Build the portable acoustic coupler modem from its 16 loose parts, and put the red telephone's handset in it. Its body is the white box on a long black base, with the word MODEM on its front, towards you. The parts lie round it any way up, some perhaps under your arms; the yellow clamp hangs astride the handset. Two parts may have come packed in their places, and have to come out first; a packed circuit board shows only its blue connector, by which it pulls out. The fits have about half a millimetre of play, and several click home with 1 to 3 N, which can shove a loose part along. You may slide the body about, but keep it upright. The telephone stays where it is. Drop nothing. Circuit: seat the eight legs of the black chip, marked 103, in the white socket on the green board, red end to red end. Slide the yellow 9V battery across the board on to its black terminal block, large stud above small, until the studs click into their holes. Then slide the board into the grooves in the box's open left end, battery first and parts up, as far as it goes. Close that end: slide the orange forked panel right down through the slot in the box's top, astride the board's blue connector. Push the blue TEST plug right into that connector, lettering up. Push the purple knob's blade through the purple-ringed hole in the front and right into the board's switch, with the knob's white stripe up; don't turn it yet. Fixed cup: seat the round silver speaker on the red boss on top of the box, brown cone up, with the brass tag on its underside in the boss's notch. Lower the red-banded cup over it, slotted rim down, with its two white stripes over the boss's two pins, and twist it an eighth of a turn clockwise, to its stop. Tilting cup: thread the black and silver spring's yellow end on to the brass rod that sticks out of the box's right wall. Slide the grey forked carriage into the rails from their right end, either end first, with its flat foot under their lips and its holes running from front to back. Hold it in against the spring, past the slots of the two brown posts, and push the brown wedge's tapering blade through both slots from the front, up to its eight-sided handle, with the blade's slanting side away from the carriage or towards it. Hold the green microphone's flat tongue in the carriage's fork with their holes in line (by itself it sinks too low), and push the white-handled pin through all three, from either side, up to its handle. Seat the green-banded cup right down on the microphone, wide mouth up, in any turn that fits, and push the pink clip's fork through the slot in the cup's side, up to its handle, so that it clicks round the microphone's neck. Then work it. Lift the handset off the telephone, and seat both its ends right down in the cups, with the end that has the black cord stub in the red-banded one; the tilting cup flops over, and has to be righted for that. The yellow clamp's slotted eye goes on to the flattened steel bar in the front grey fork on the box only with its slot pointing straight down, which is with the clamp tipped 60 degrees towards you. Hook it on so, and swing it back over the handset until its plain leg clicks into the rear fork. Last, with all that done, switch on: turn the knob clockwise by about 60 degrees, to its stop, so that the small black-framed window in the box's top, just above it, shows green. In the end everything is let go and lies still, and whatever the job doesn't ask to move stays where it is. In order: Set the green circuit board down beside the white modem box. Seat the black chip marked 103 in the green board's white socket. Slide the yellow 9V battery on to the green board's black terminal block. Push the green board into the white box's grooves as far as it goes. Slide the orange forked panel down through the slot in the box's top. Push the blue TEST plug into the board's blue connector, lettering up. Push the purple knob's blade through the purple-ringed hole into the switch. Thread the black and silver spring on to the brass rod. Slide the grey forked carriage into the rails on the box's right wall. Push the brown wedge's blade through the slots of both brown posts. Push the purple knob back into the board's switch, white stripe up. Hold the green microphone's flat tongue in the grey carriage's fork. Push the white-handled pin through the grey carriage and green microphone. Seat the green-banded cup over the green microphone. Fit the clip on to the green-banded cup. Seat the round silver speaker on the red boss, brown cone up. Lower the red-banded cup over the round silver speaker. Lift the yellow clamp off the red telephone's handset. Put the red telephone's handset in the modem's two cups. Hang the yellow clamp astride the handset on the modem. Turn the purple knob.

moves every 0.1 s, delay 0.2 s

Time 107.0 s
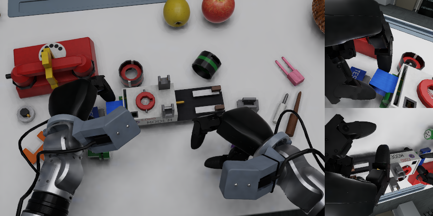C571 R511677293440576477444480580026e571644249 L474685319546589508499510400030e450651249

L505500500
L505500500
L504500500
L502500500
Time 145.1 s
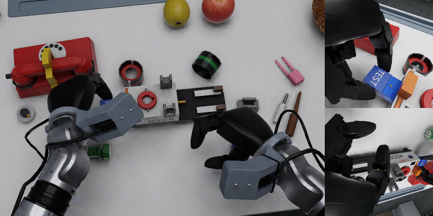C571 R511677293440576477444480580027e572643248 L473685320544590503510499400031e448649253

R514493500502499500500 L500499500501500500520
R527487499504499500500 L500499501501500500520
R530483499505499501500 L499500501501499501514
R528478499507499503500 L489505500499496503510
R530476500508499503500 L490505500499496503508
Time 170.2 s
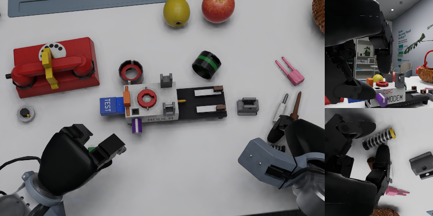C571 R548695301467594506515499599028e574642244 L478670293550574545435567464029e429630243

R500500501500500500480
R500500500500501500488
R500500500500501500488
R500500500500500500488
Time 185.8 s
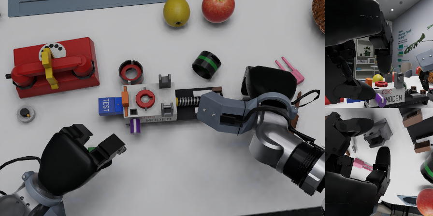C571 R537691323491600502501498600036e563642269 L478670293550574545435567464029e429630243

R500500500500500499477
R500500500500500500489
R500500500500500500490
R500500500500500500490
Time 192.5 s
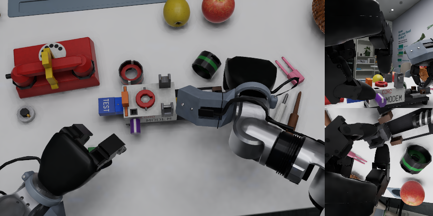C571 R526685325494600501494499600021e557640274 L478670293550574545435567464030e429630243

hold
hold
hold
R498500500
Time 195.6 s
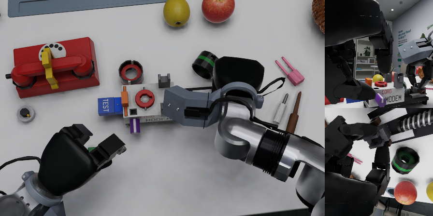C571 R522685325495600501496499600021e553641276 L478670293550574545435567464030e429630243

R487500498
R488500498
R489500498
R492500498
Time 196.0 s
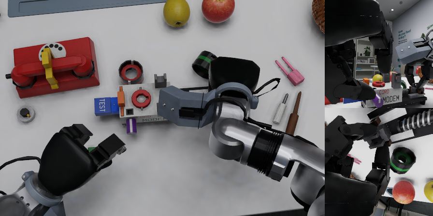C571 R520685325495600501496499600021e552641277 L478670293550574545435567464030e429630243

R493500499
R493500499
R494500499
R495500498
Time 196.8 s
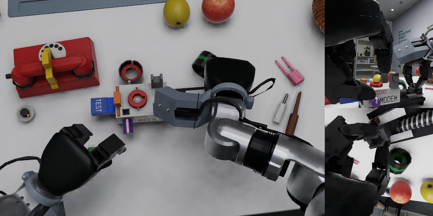C571 R519685324495600501495499600021e550641277 L478670293550574545435567464030e429630243

hold
hold
hold
hold
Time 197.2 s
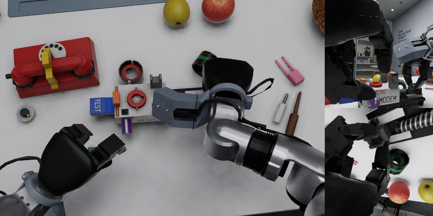C571 R518685324494600500494499600021e550641277 L478670293550574545435567464030e429630243

hold
R502500500
R502500500
R502500500
R500500500
R498500500
R496500500500501500500
R493500501
R492500501
R491500500500499501500
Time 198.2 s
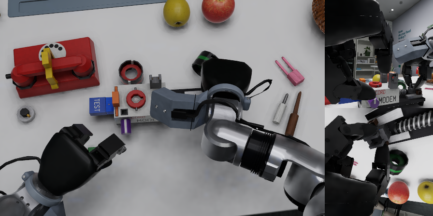C571 R517685324494600500495500600021e549641277 L478670293550574545435567464030e429630243

R495500501
R496500501
R496500501
R497500501
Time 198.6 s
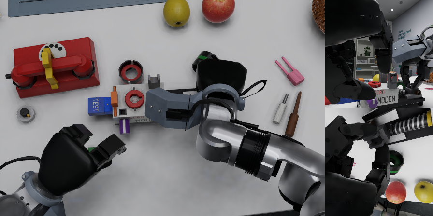C571 R514685324493600500495500600021e547641277 L478670293550574545435567464030e429630243

R497500501
hold
hold
hold
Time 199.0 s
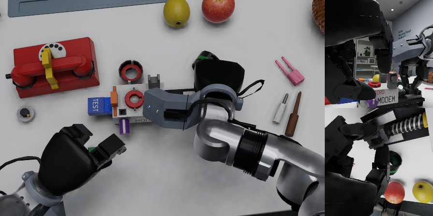C571 R514685323493600500494500600021e547641277 L478670293550574545435567464030e429630243

hold
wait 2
R501500501500500500519
R500500500500500500519
R502500500500501499514
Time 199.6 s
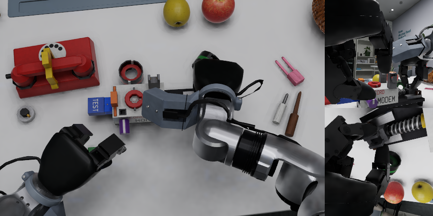C571 R512685323492600499492500600024e546641277 L478670293550574545435567464030e429630243

R506501500500502498510
R506493500500502499507
R504485500500501499506
R502482499501495498505
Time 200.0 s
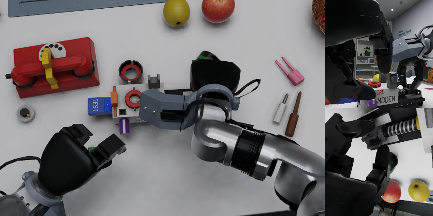C571 R512685323493600499493500600031e547641278 L478670293550574545435567464030e429630243

R501484498502488496505
R506490496504483495505
R509493495505479494505
R516497491506478494505
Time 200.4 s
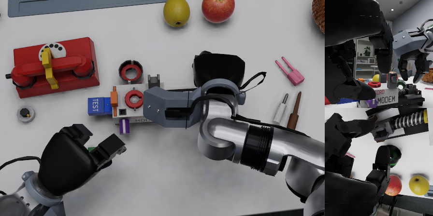C571 R514679323497600501483498599031e552637279 L478670293550574545435567464030e429630243

R522500488505477494505
R528502485505478495505
R530502484505479495500
R523502486504484497500
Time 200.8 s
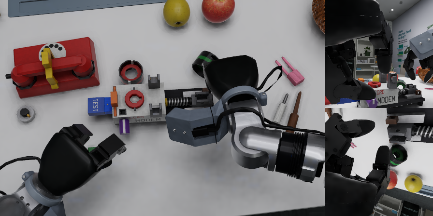C571 R524679320504600507459495591032e563633275 L478670293550574545435567464030e429630243

R523502487504484498500
R527503486504484498500
R532504486504485497500
R530504487504485497500
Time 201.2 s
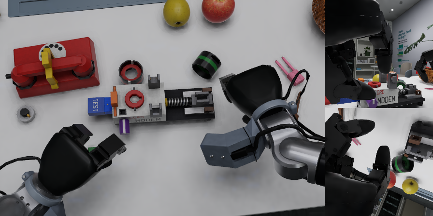C571 R536681314507599512443494582032e574628268 L478670293550574545435567464030e429630243

R533506487504484496500
R532506488503486495500
R529508488503486495500
R526508489503487496500
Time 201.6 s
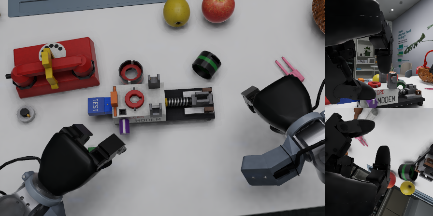C571 R546683310508598519428492569032e580622263 L478670293550574545435567464030e429630243

R527508489502488495500
R520506492501493496500
R517507493501492496500
R516507495502491496500
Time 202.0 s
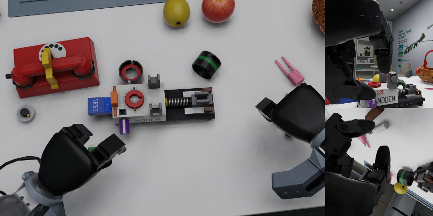C571 R553684308508597525418493557032e581620260 L478670293550574545435567464030e429630243

R517508495502490495500
R515506496502492496500
R511507497501493496500
R509508499502492496500
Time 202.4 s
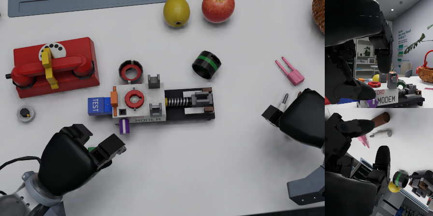C571 R556687307508595529411494546032e581620260 L478670293550574545435567464030e429630243

R509509500502492495500
R510509499502491495500
R510507499501495496500
R508504498
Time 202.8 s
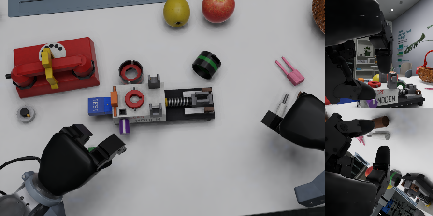C571 R557689307507594533406495535032e581621261 L478670293550574545435567464030e429630243

R507502499
R507501499
R507501499
R507501499
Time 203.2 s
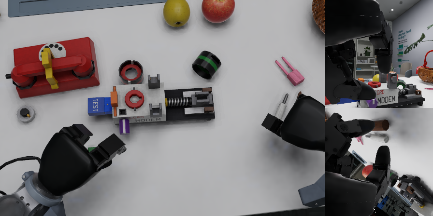C571 R557690307507594534405496532032e580622262 L478670293550574545435567464030e429630243

R505501499
R504500499
R503500499
hold
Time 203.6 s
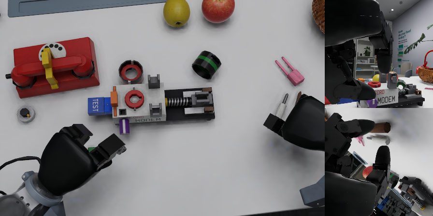C571 R559690306509594533405497532032e580622262 L478670293550574545435567464030e429630243

hold
hold
hold
R501505501500501500489
R501509501500501500489
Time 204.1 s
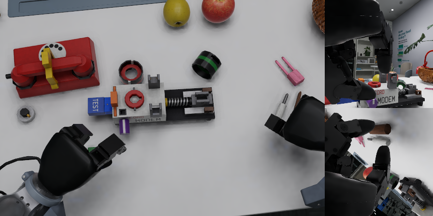C571 R559690306509594533406497533032e580622262 L478670293550574545435567464030e429630243

R501511502500501500492
R501510502
R501507501
R501506500
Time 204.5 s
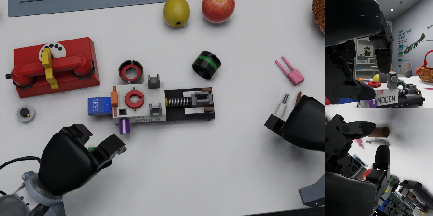C571 R559693307509594533406497534026e579624262 L478670293550574545435567464030e429630243

R500507499
R499509500
R499509500
R499506499
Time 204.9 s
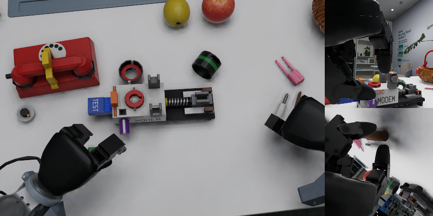C571 R560695308509594534406497535025e578626263 L478670293550574545435567464030e429630243

R499503499
R499502498
R499502498
R499502498
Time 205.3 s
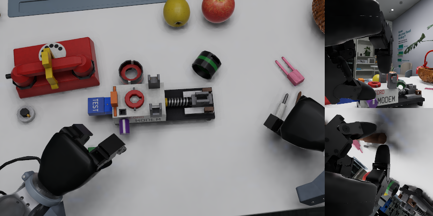C571 R560696308509594533406497535025e578627264 L478670293550574545435567464030e429630243

R499502498
R499502498
hold
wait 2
R499500500500500500476
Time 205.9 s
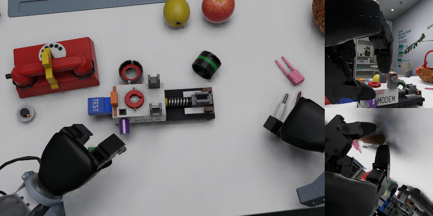C571 R560696308509594533406497534025e578627264 L478670293550574545435567464030e429630243

R500500500500500500476
R500500500500500500484
R500500501500500500488
R500500500500500500488
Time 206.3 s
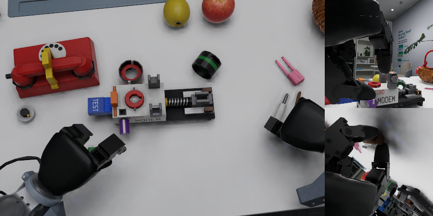C571 R560696308509594533406497534015e577627264 L478670293550574545435567464030e429630243

R500500500500500500488
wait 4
L504498509500497508540
L508497518501494515540
L511493526502491519540
L511492528502489519535
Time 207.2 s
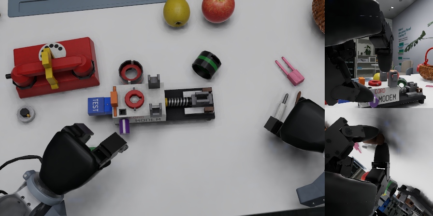C571 R560696308509594533406497534015e577627264 L479670296540579546430559460053e429631244

L511492527501487518526
L511492527501485518518
L510492526501484517512
L509493525500483516509
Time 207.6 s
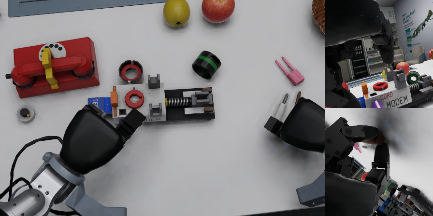C571 R560696308509594533406497534015e577627264 L482669304518586548425544450076e431633247

L507494523499482514507
L507494522499481513506
L506495519499480511505
L505495518499479509500
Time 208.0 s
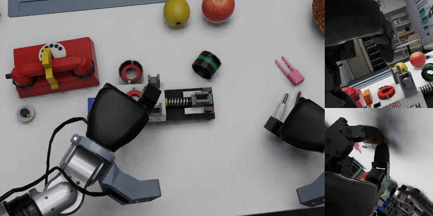C571 R560696308509594533406497534015e577627264 L486668313491589545432527432080e438639255

L503497517499478507500
L503496516498477506500
L501498514497477504500
L500498513497477502500
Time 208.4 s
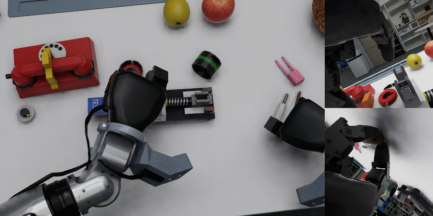C571 R560696308509594533406497534015e577627264 L487669317475590536447519417081e446643261

L500500511497478499500
L500501510497478498500
L499502509496479495500
L498502509496479494500
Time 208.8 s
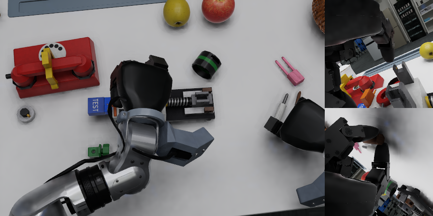C571 R560696308509594533406497534015e577627264 L488671320467592521471511405081e456646266

L498504508496481492500
L499505506497484492500
L499503505498488493500
L501502504498491494500
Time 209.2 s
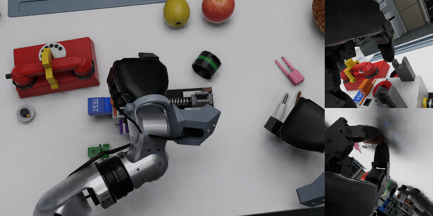C571 R560696308509594533406497534015e577627264 L487675321472596506495505400081e463647268

L501502504499493494500
L502502504499494494500
L502502504500494494500
L503503502499495495500
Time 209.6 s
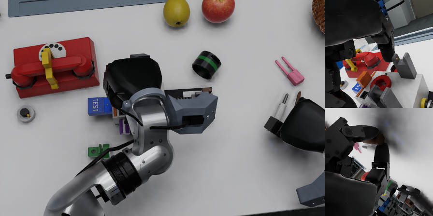C571 R560696308509594533406497534015e577627264 L486677322479598499506500400081e466647268

L503500502500497497500
L503497502
L504496502
L505495502503502500500
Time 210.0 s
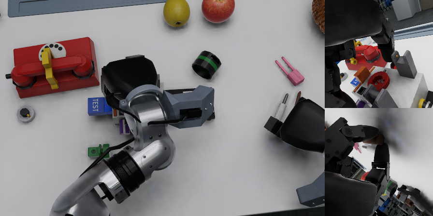C571 R560696308509594533406497534015e577627264 L486679322484599495512497401081e467647268

L505495502503502500500
L505495502503502500500
L504496502
L502496502
L502497502
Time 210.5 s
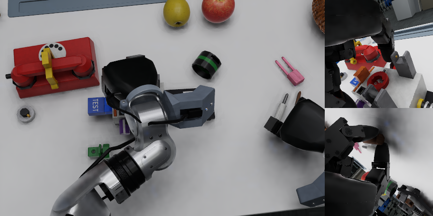C571 R560696308509594533406497534015e577627264 L486678322484599496511498401081e467647268

L501498501
hold
hold
hold
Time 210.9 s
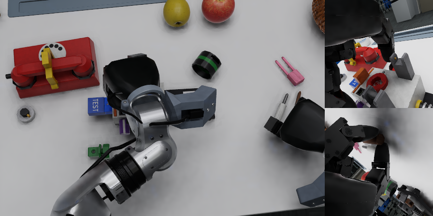C571 R560696308509594533406497534015e577627264 L487678322484599498510499401081e468648268

L499505501
L499510501
L499514499
L498515497497499500500
L498511498497499500500
L499510498
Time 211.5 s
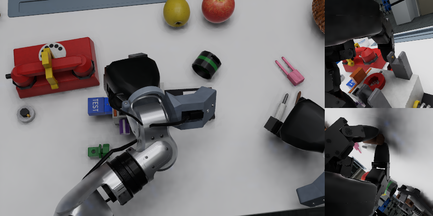C571 R560696308509594533406497534015e577627264 L487680323483599500509501400081e469648267

L499511497
L499511497
L499512497
L499509497
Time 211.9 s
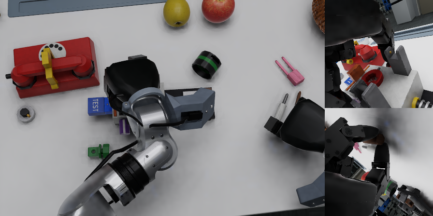C571 R560696308509594533406497534015e577627264 L486682323483599499510501400081e470648266

L500507497
L499505497
L499505497
L500504497
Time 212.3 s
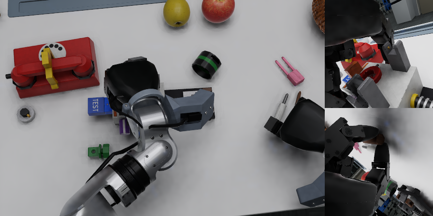C571 R560696308509594533406497534015e577627264 L486683323483599499510501400081e470649266

L500504497
L500503497
L500503498
L500502499
hold
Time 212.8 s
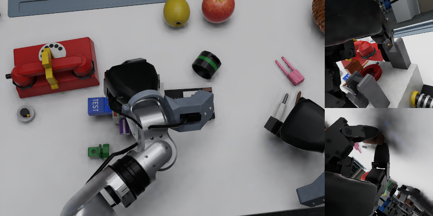C571 R560696308509594533406497534015e577627264 L486684322483599498510499401081e470649266

hold
L500500500500500500468
L500500500500500500468
L500500500500500500475
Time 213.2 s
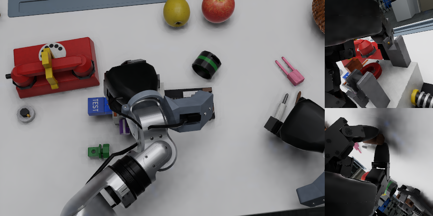C571 R560696308509594533406497534015e577627264 L486685322484599497510499401077e470649266

L500499500501501500487
L500499500501501500487
L500499500501501500487
hold
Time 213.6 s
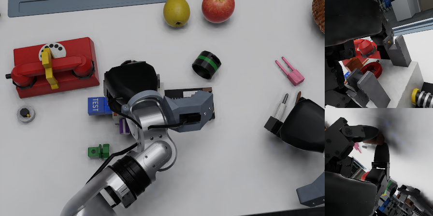C571 R560696308509594533406497534015e577627264 L486685322484599497510499401066e470649266

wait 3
L501500494500497501490
L503499489500495500490
L503499486500493500490
L504499490500496499490
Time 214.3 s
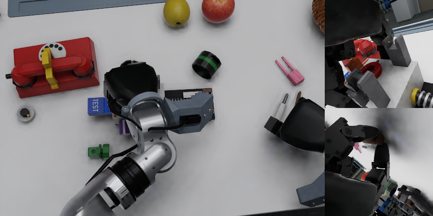C571 R560696308509594533406497534015e577627264 L486685321483599497513499401066e470649265

L505499492500497499490
L505499493500497499490
L506499491500496499490
L506499491500497499490
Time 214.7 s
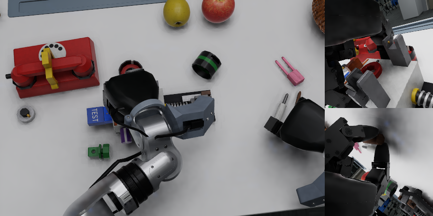C571 R560696308509594533406497534015e577627264 L486685318483599496518499402066e471650264

L506500491500497499490
L506499493e507504493
L506499495e506503494
L505499497
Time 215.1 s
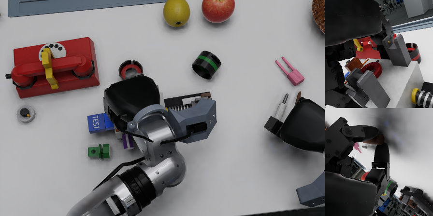C571 R560696308509594533406497534015e577627264 L487685315483599496522500403066e471651263

L504500499
L504499499
L504499499
L504499499
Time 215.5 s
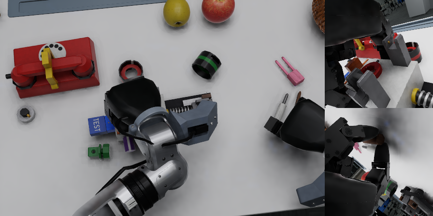C571 R560696308509594533406497534015e577627264 L487685315483599495523499403066e472651262

L504499500
L504499500
L503499500
L502499500
hold
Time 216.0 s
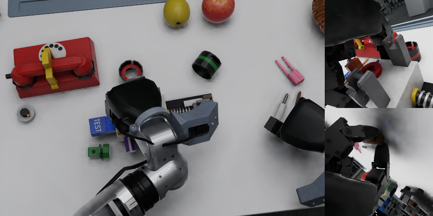C571 R560696308509594533406497534015e577627264 L488685314484599495522499403066e472651262

hold
R497492499500499500490 L500499501500500500519
R495484497500498500490 L499500501500500500519
R483481493501492501490 L499500501500500500514
